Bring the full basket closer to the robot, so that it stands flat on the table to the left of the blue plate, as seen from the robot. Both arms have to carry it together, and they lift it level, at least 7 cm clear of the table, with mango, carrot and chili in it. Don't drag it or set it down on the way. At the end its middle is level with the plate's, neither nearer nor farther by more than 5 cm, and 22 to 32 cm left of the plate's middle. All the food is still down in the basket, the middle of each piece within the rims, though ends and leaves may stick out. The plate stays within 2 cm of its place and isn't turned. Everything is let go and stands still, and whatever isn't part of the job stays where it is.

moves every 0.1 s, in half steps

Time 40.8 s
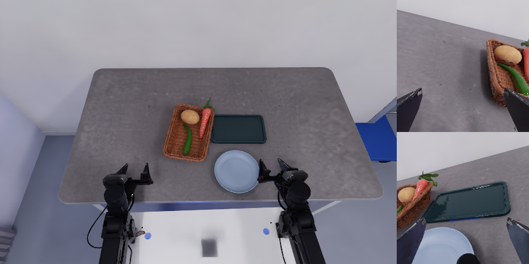C559 R573712347476515596593532518088 L443714344512523597596474494088

R478496509492500502500 L509494520492504500500
R457492520482500503500 L518490541482508497500
R446480532480506505493 L525472561482512497493
R442476535480508507493 L527466571484514495493
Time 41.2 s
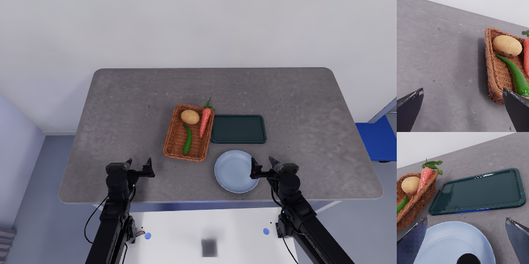C559 R564712351474529592592535516083 L446714351518537591596471493084

R448480534482508507500 L527474563484514495500
R446486532480508509500 L529482561482514495495
R440490533476506509500 L531488566478514495500
R443492529478506507500 L527494559478512497500
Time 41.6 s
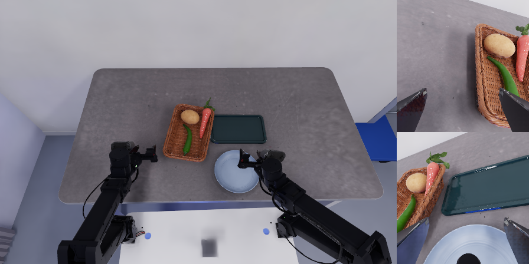C559 R552710357474541587591540509081 L451711364526548584594467489078

R443500529476506505492 L527498557476512497500
R439506529474506505492 L529500561472514495500
R445506527474504505495 L529502557474514495500
R443510527474504505495 L529508555474516497492
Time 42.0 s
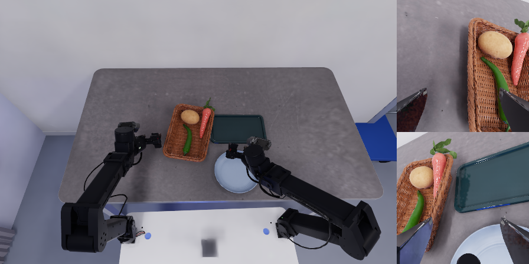C559 R540709362474553581590544500073 L456711376534560572592463488076

R437514527472504505495 L531512558474516497492
R439516523474502505500 L528512553474514497495
R443518521474502505495 L528518551474514497495
R447522520474502503500 L526520547476514497495
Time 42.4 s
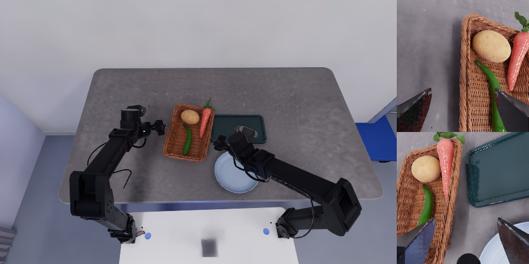C559 R529711368473565571589546492066 L461712387541569559590458487067

R453522516476502503500 L522522539478514499500
R463520512480502501500 L519520531482512499500
R469520511484502501500 L515520523486510499500
R476522507488502501500 L513520517488508497500
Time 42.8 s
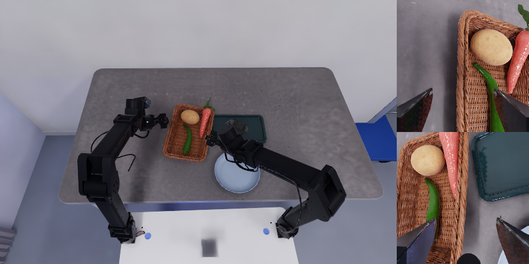C559 R521714371472572564588546486065 L464715394545574550589456486065

R482520505490502500500 L511518515490508498500
R486516505492500500500 L509516512490506500500
R486514505492500500500 L508514510492506500500
R488516503492502500500 L508514510492506500500
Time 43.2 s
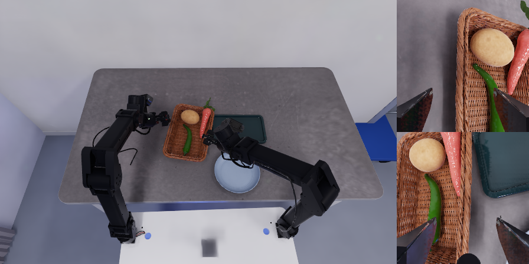C559 R519716372472574560587546484065 L465717396546576545588455486065

R488516503492502500500 L508516510492506500500
R488516503492502500500 L508516508492504500500
R492512502 L506512504496504500500
R498510500 L504508502
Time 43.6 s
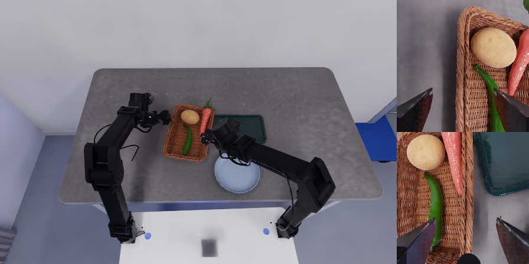C559 R517717372472576558587546482065 L466718397547578542588454486065

R500508500 L502506502
R500508500 L502506502
R500508500 L502506500
R500508500 L500506500
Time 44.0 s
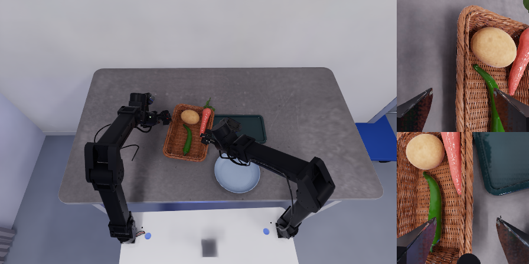C559 R517717372472576558587546482065 L466719398547578541588454485065

R500504500
hold
hold
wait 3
R491520512500500500491 L516524509498500500491
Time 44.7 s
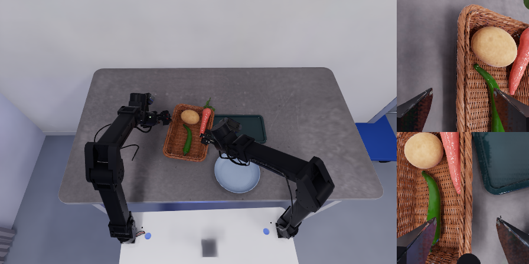C559 R517718372472577557587545481063 L466719398548578541588454485063

R483542523500502500491 L533548516500502500491
R481544525502502500495 L535552518500500500495
R479540525504502502489 L533550516502500500489
R475542527504502502489 L529550515502498500489
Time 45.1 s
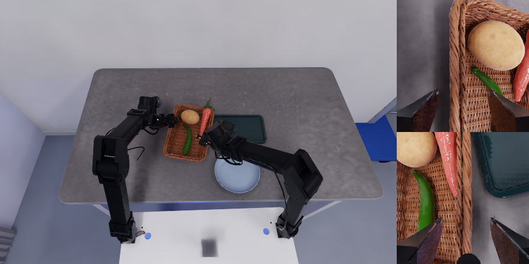C559 R513728376473578557587545481049 L474729400549577539587453483050

R479536521502500502480 L517544513500496500480
R485522515502500502485 L514530509500496500485
R492506510504500502460 L506512506502496502460
R496500506502500502467 L502506504502496502466
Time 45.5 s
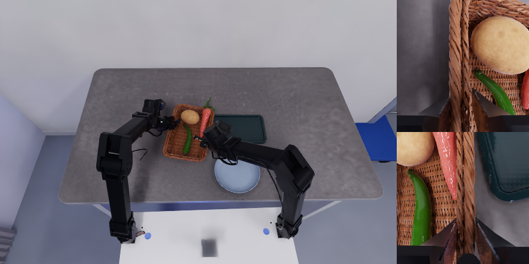C559 R511732378473577558587545481017 L476734401549578540587454484016

R498500502502500500483 L498504502500498502482
R498500502502500500484 L500502500500498500488
R500500502502500500484 L502502500500498500488
R500500502502500500484 L502502500500498500488
R498480502 L500482500
R498460502 L498462500
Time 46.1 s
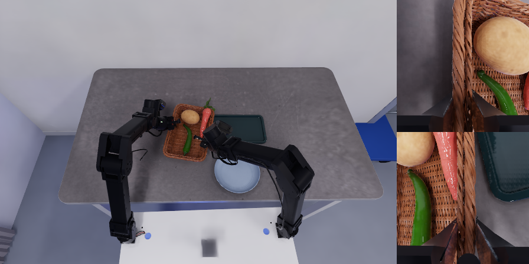C559 R511731378473577557587545480016 L476733401548578540587454484013

R500426502 L498426500
R500402502 L500402502
R498394498 L498394496
R496398490 L496400490
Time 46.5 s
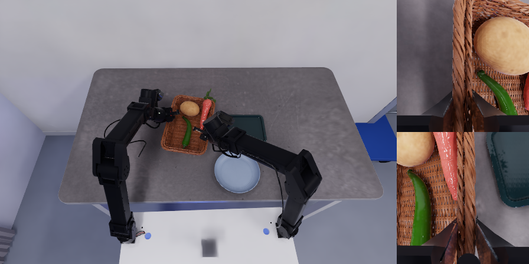C559 R511714379474577559587545481016 L475716402548577541587454484013

R496438490 L496442490
R498476494 L498478494
R498498496 L500500496
hold
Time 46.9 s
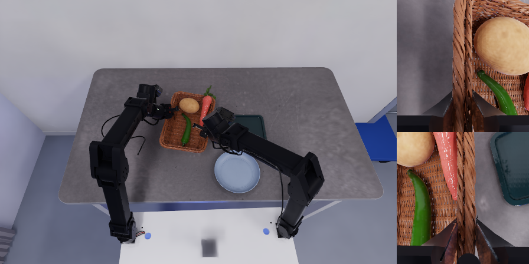C559 R510709378474577558587545481016 L475711401548578541587454484013

R498496500
R498496500
R498496500
R500496500
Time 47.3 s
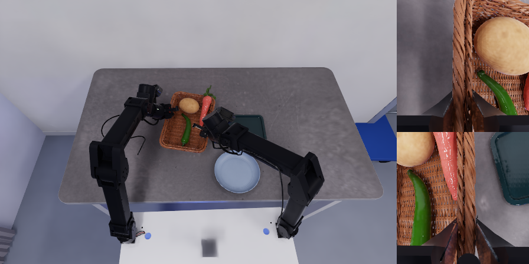C559 R510709378473577558587545481016 L475711401548578541588454485013

hold
hold
R491498480 L491500480
R484498461 L484500461
R475498443 L479500443
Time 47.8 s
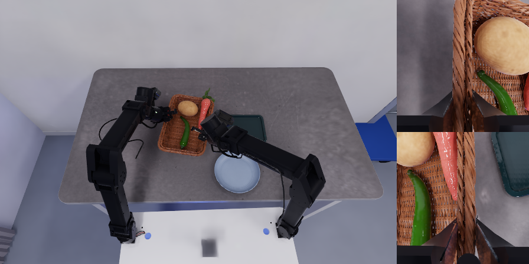C559 R508709373473577558587545481016 L473711396547578540588454486013

R471498435 L475500435
R471498435 L475500435
R473498437 L477500437
R473498435 L475500435
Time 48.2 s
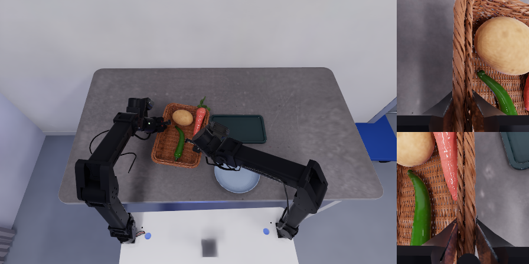C559 R503709360473577558588544481016 L468711383547578540588454486013

R473500437 L477500437
R471502435 L477502435
R471504433 L475506433
R473506435 L477506435
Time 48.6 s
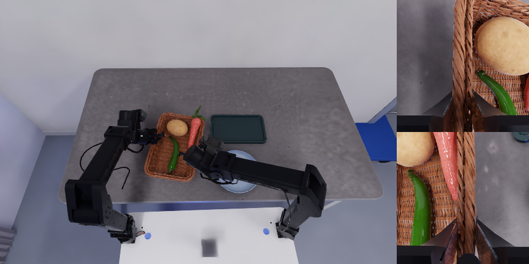C559 R498709347474577558588544481016 L462711370547578541588454486013

R477526445 L481526443
R478546451 L484548449
R480550461 L486552459
R487556479 L493556478
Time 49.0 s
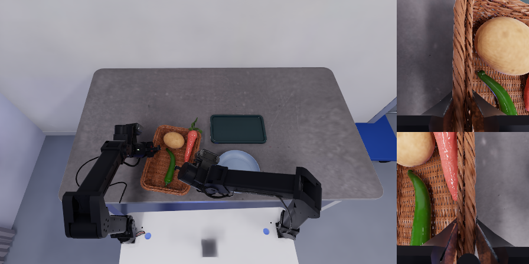C559 R495718337474578557588544481016 L459720360547579540588454487013

R492564496 L500562494506504498490
R496546502 L502544500504504498490
R496532504 L502532504504504498490
R498534506 L504534502506504498490
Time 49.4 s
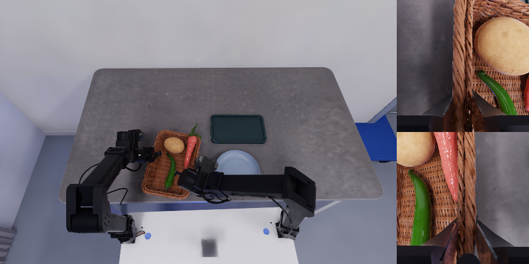C559 R494728337474577558588544481016 L459730360547579540588454486013

R498534504 L504534500
R498524504 L502522502
R498514506 L502512502
R498508506 L502508502
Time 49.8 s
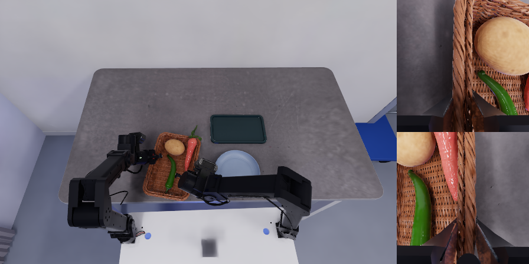C559 R494732337474577559588544481016 L459734360548578541588454485013

R498504502500500502524 L502504498502502498528
R498504500498500502524 L502504496500502498528
R500504500498500500519 L502504494500502498521
R506508498 L502502494
